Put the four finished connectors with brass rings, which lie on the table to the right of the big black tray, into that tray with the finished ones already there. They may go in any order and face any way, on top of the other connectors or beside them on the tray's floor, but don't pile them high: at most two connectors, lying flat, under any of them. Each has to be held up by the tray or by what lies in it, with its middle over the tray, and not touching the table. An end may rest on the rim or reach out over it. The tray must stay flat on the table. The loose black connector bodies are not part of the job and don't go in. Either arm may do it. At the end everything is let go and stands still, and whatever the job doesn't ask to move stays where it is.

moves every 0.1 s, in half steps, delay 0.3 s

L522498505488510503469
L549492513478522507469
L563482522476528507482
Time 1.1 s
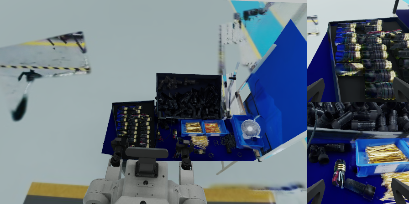C555 R567833384508533594600498492089e550827226 L441837391505536593600501495089e437826232

L562470530479526509500
L564476528477524509500
L570480528474526508500
L566484528474522508500
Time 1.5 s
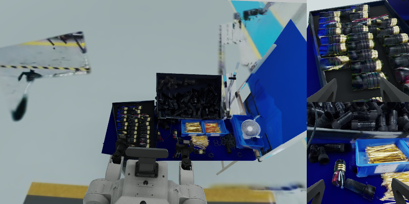C555 R567833384508533594600498492090e550827226 L450838391515552584598503480057e430828239

L545490521478518507500e227434681
L559502518467522514500e222410732
L555508513465522514500e246402728
L567508518459522519500e274394764
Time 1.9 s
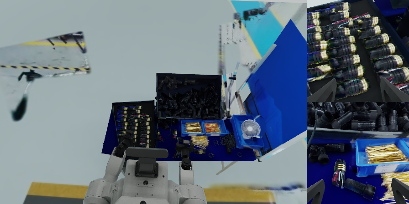C555 R567833384508533594600498492090e550827226 L461834395524560576595501469057e418831254

L572512524451524523500e300378795
L567520522449524525500e326368795
L574524524446520527500e368370801
L582530527442518530500e405370806
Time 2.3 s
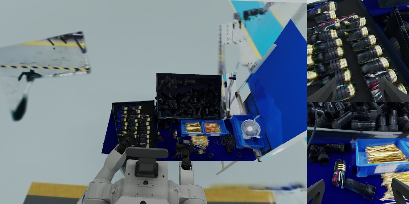C555 R567833384508533594600498492090e550827226 L471832397531564570592498462057e400827270

L590534531436518532500e437368812
L574532528442514532500e445368786
L580534533442510532500e438306834
L590538537440506532500e448258866
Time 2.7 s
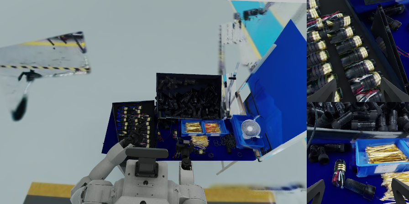C555 R567833384508533594600498492090e550827226 L481832398535571561589494456057e390822289

L599542542438502534500e473230882
L581544543440498534500e480224864
L583556549438488538500e507208870
L584566555438480540500e533196871
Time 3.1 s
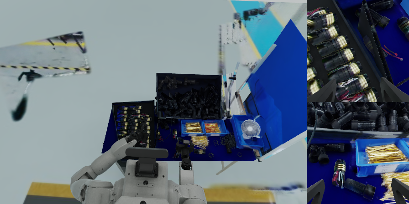C555 R567833384508533594600498492090e550827226 L492833399539576552586490451057e388817306

L578574559438474542500e554198859
L570578564439470544500e569206842
L556584567443464546500e578218820
L544588569449460545500e584232797
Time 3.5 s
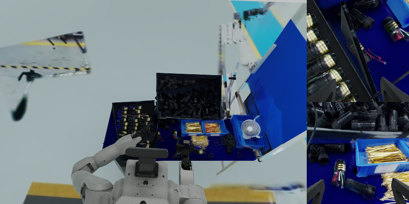C555 R567833384508533594600498492090e550827226 L504834399543579544583484447057e389811321

L532586570453458545500e587244773
L517584573459456547500e585260747
L503580576463454544500e582276721
L493574577469454544500e578294698
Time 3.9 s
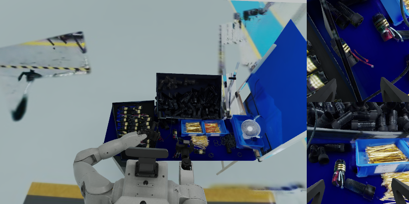C555 R567833384508533594600498492090e550827226 L513837398543583536583479448057e391803335

L485568577475456542500e577312674
L481560575480458537500e573332650
L478550573484460535500e568354628
L476536570490466529500e556378603
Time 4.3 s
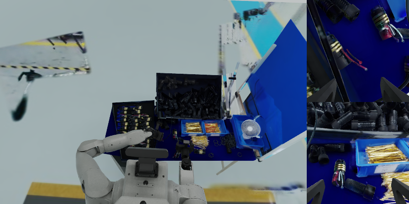C555 R567833384508533594600498492090e550827226 L519842398538588528586478454057e396793349

L478522561495472524500e545402579
L483506553499480516500e533428554
L492494541503488510500e522454533
L501486524504496502500
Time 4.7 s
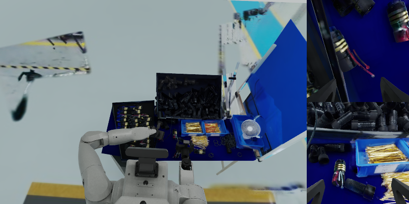C555 R567833384508533594600498492090e550827226 L519849402525594524592484465057e401782360

L509488509
L506500498
L506502498
L504500500
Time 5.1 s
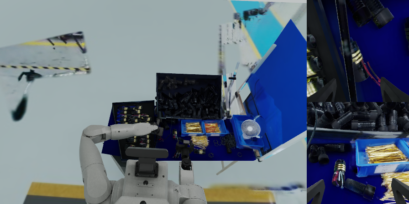C555 R567833384508533594600498492090e550827226 L516849409518595526595490472057e404773367

L504498500
hold
hold
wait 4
L500528500494498506500
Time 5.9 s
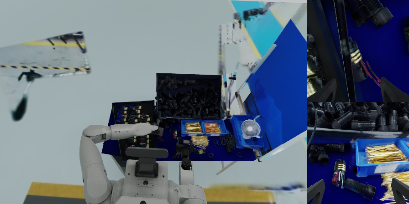C555 R567833384508533594600498492090e550827226 L517849409518595526595490472057e405773367

L500554500489498511500
L504564502489498511500
L508554502491498509500
L508544498492496506500
L506536498496498504500
L506528500
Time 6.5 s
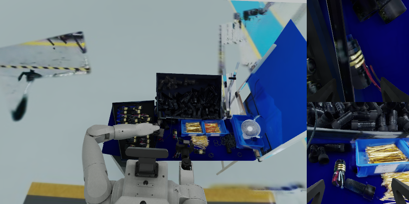C555 R567833384508533594600498492090e550827226 L517858409512597521596493474057e410775368

L504524500
L500522500e503536482
L502518498e501538480
L500520492
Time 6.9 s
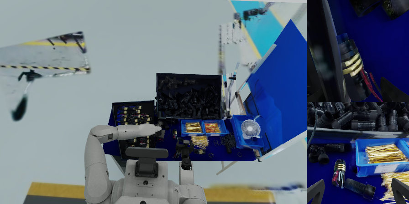C555 R567833384508533594600498492090e550827226 L518864408510598519597495475058e414777368

L493516490496500500490
L490502499498500500490
L488500501498500498483
L488500503498500498489
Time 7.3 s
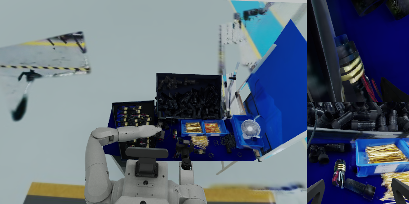C555 R567833384508533594600498492090e550827226 L518867408509598520597496475056e415782366

L496498500500502498460
L496498500500500500460e496510494
L498498500500500500461e498510494
L500502498498500500461
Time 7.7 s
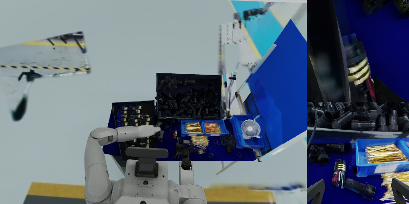C555 R567833384508533594600498492090e550827226 L516868409510598519597495475041e413782365

L500502496498502500461
hold
hold
hold
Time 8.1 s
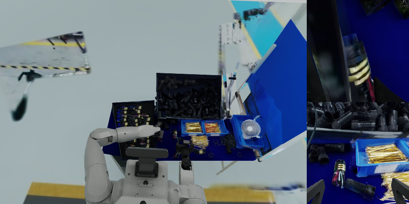C555 R567833384508533594600498492090e550827226 L516868409510598519597495475040e413782365

hold
L500480502
L498458504502502498490
L499420514506506494490
L498394528507512490490
L484384535507516486490
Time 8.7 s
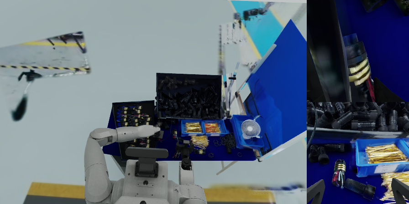C555 R567833384508533594600498492090e550827226 L516867408510598518597495475040e412781365

L462386536509516487490e429462488
L436426528507516488490e416478473
L419470521505516492490
L406504506502516496490
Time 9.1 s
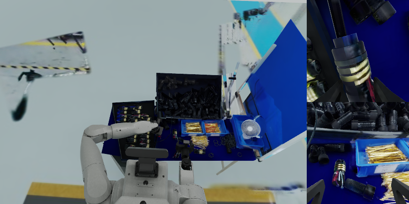C555 R567833384508533594600498492090e550827226 L516848411519596519593488465040e404773367

L434502508504510498490
L441492512504510496490
L441492512506516494490
L427492511506516494490
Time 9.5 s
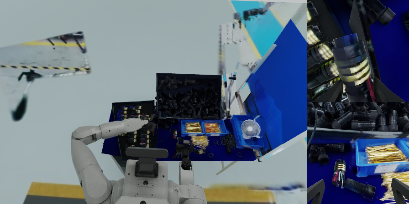C555 R567833384508533594600498492090e550827226 L502841414528594519587483454040e390768361

L431498518506506500490
L431500518504508500490
L435500512504516496490
L423500513504516496490
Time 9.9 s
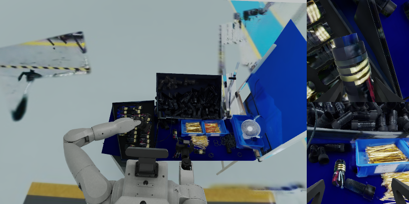C555 R567833384508533594600498492090e550827226 L492840415535592518580480444040e380766355

L431500518504506500490
L433502520504506502490
L437506514502514500490
L425504517502516500490
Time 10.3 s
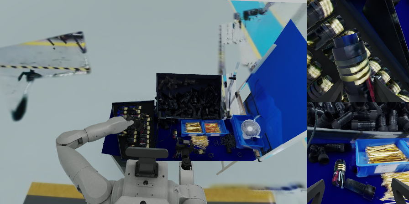C555 R567833384508533594600498492089e550827226 L480841416540590516573478436040e371763350

L437504520502508502490e476496475
L435512522500506506490e485502483
L443524514494510506490
L442540502493510508490
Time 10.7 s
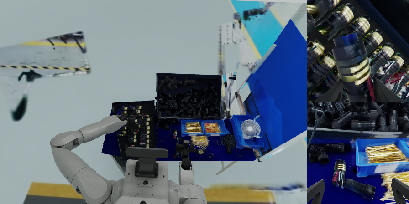C555 R567833384508533594600498492089e550827226 L468842417542590511566478428040e366760346

L456524509496506508490
L475520514496504508490
L487516517498502506490e512518507
L493520512498502506490e514524505
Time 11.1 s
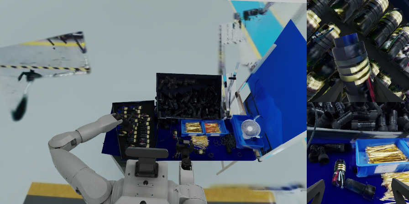C555 R567833384508533594600498492089e550827226 L457848418539592505562478425040e365759344

L496526500496500504490
L493534490492500506490
L494520498
L498510504
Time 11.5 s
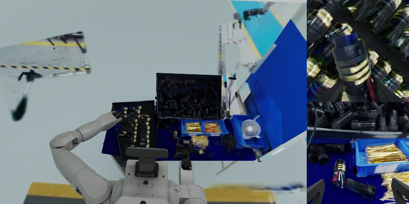C555 R567833384508533594600498492089e550827226 L454850422536593504562479424039e366761345

L500508506
L500512506
L502516506
L502512504
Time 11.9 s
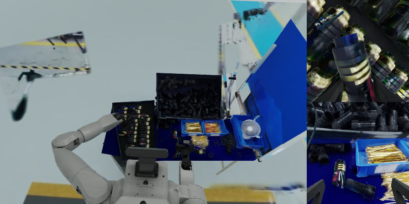C555 R567833384508533594600498492089e550827226 L453855419533594500563478425039e367762346

L500508502500502500521
L500502502500502500521
L498500506502500502519e500510496
L500500504e500510496
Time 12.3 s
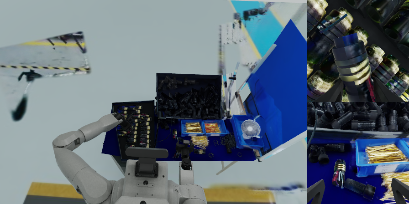C555 R567833384508533594600498492089e550827226 L453856420533594500562478425040e368763346

hold
L498508496
hold
L502494506
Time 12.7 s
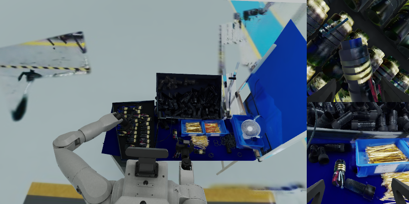C555 R567833384508533594600498492089e550827226 L454856421533594501562479425058e368764346

L500496504
hold
hold
hold
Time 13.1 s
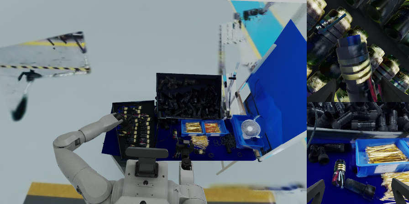C555 R567833384508533594600498492089e550827226 L454857420533594500562478425058e368764346

R491512481486508507474 L494474498502500498500
R482526463473516512474 L490446499
R476524461469514516487 L480426501509498489500
R474520470469510516500e472500506 L474418508519496481500
R491508481479508509500e500504508 L474440504517496483500
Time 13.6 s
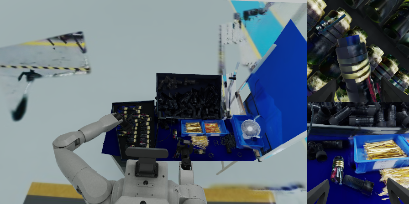C555 R567835382511539591599498488069e549826226 L454855419533594500562478424058e367763345

R495502488482506505500 L457456493513492491500
R493506486480506505500 L455452491516488493500
R489508487476506507500e487508523 L457444485515486489500
R483510483477510509500e605510518 L435456486512478497500
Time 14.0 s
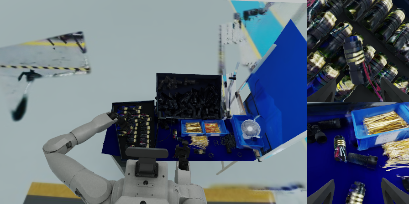C555 R564840376514558581598504480063e542826226 L449841421542590511561481423058e359758337

R485510481475510510500 L425470483508472505500
R493514476474508506500e674504521 L437482480504478506500
R488534461476514505500e602498500 L446486475502480504500
R479544453482518503500e533492484 L447486483502478506500
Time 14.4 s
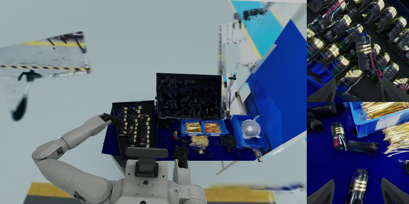C555 R561842373514569571596507474063e543828229 L440832420542587526570487430058e351754326

R475546455488518505500 L453484483502480506500
R478534469494512504500 L465490488502486504500
R489530487498510502500 L486496493
R494528498500508500500
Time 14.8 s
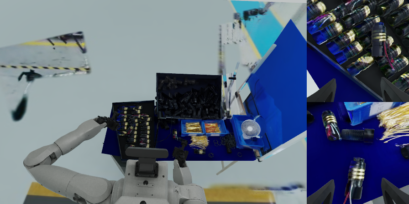C555 R559846368519576562593506464063e558828229 L429829416533588534581492441058e346751317

R498528502500506500500e466500500 L504500500
R498524502500504500500e464500498 L504500500
R492520500 L504498500
R498518500500504500500
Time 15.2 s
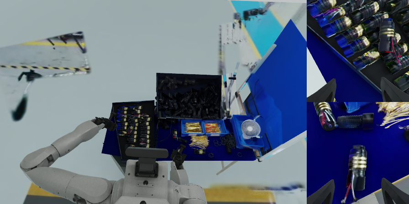C555 R557852365522577559590506458063e552826226 L425828415530588536583494445058e344750314

R500518498500504500500
R498518500500504500500
R498516498e476500499
R498510498e478500499
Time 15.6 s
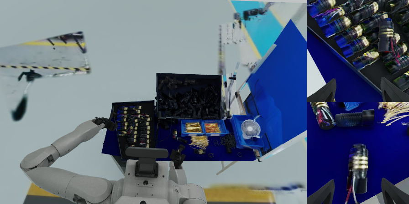C555 R557855366523577559589507455063e548827226 L425828415530588536583493445058e344750314

R494506498
R500504498
R500504498
hold
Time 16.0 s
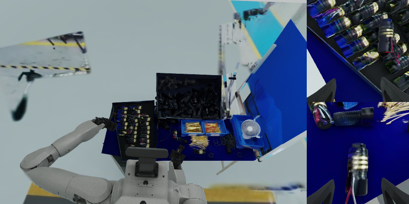C555 R556857366525577559589507454063e545826226 L425828415531588536583493445058e344750314

hold
R505520510498502500500
R507534520
R509536521
R508522526
R507518522
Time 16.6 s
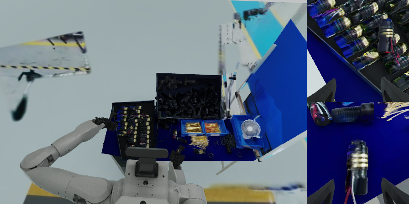C555 R557861366525578558588506454063e545827226 L426828415531588536583493445058e344750314

R509514517
R507512514
R507508512
R505508514
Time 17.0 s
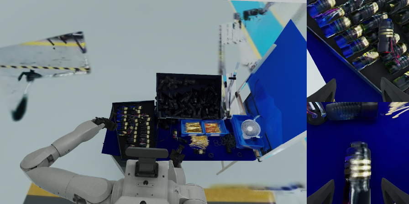C555 R558866369525578558588507453063e545828230 L426828415531588536583493445058e344750314

R507508514
R505508514
R505504510
R502500508500500500460
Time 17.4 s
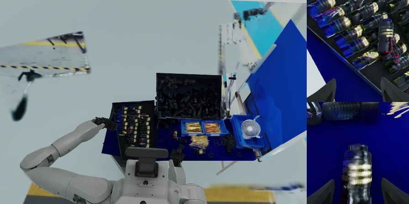C555 R558869371525578557588506453063e546829231 L426828415531588536583493445058e344750314

R502496506500500500460
R502496504502500500460
R502498502502500500463
R502498502500500500463
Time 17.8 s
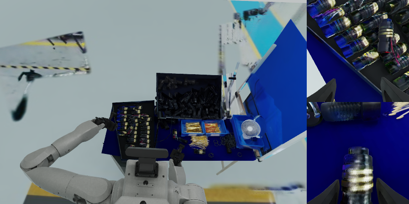C555 R559870372525578557588506453044e547829233 L426828415531588536583493445058e344750314

R500498502500500500463
hold
hold
hold
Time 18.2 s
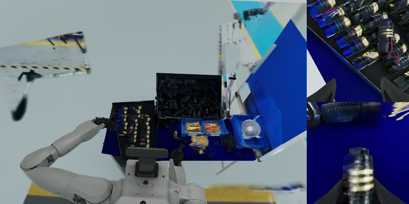C555 R559870372525578558588506453038e547829233 L426828415531588536583493445058e344750314

hold
R498480502502498500490
R496460502502496500490
R485428509508486502490
R475408514512476501490
R465398518514468501490
R459398519516464501490
R453400525516464499490
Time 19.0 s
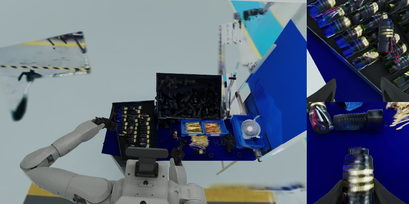C555 R557860374521576561591508459038e549829233 L426828415531588536583493445058e344750314

R452404529514464499490e605502546
R440418540512462499490e609504571
R431422548510458497490e620502595
R437442554508464496490e609498610
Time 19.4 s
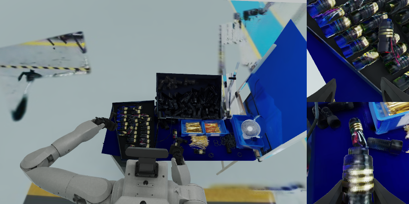C555 R549842377504570571598513482038e562829236 L426828415531588536583493445058e344750314

R439458556506470496490e593494613
R443474552504472494490
R447488551500476494490
R445496549498478494490e555484609
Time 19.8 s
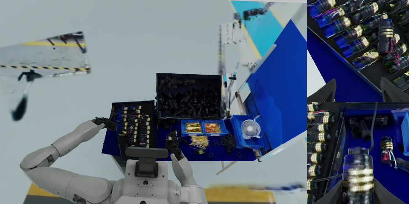C555 R535830385485567573599514508038e580830251 L426828415531588536583493445058e344750314

R443498552498478494490e549480611
R470498540502488494490e545478579
R469502544502488496490e531480578
R457508545498484494490
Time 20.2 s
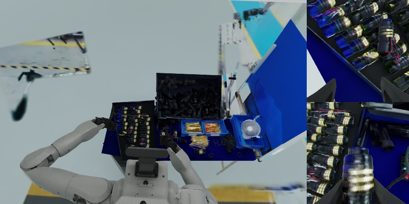C555 R522829393474568568596512524038e591828270 L426828415531588536583493445058e344750314

R445514547496482496490
R464502534500490498490e516478569
R460506531498490498490e523472573
R458514539498486494490
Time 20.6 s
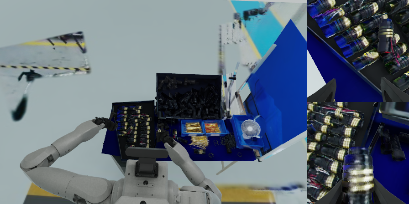C555 R515832401470571564594509534038e596824285 L426828415531588536583493445058e344750314

R457518557498486494490
R468504538500490498490e508472568
R458510527498490498490e510468568
R456520535498486496490
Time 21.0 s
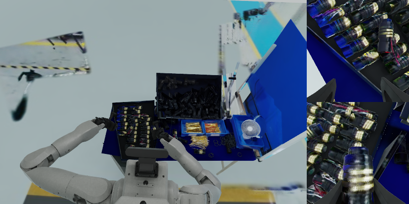C555 R506835407466573559591508542038e598821298 L426828415531588536583493445058e344750314

R461526554498488494490
R472510540500494498490
R460518527498490498490e500464564
R451536523496486498490e502456572
